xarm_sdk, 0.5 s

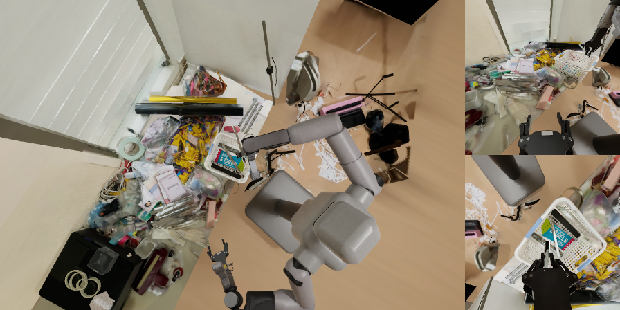R 472 -9 157, 7 5 -100, 51 86 8, 14. L 259 426 154, 74 -32 -59, -40 -92 -1, 70. Camera 395 158 1406, 10 -10 -99, -74 -68 0
right.set_servo_cartesian([471.9, -9.4, 157.0, 175.3, 1.7, 149.4])
right.set_gripper_position(170)
left.set_servo_cartesian([258.7, 426.0, 153.6, -179.4, -54.0, -24.0])
left.set_gripper_position(850)

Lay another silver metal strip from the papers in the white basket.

right.set_servo_cartesian([454.8, 46.1, 141.2, 173.7, 2.8, 162.8])
right.set_gripper_position(0)
